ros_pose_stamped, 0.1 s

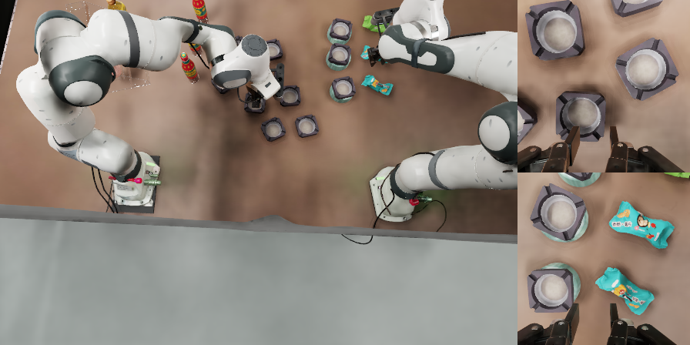R 432 -400 182, 0 0 -100, 25 -97 0, 36. L 277 47 129, -1 -1 -100, -100 -1 1, 36. Camera -202 12 1210, 18 1 -98, 6 -100 0
right_pose: {position: {x: 0.4316, y: -0.3997, z: 0.1817}, orientation: {x: 0.992, y: 0.126, z: -0.001, w: 0.001}}
right_gripper: {position: 0.0355}
left_pose: {position: {x: 0.2769, y: 0.0471, z: 0.1287}, orientation: {x: 0.711, y: -0.703, z: 0.003, w: 0.007}}
left_gripper: {position: 0.0356}

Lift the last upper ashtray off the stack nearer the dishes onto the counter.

right_pose: {position: {x: 0.4318, y: -0.3996, z: 0.1816}, orientation: {x: 0.992, y: 0.127, z: -0.001, w: 0.001}}
right_gripper: {position: 0.0349}
left_pose: {position: {x: 0.2756, y: 0.0507, z: 0.1325}, orientation: {x: 0.710, y: -0.704, z: 0.000, w: 0.006}}
left_gripper: {position: 0.0355}
